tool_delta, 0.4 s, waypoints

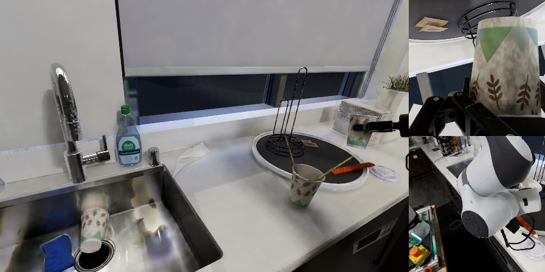R 567 259 707, -68 37 63, -73 -27 -63, 75. Camera 446, 2 41 91, 100 -6 0

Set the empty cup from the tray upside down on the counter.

R465659429474516560460
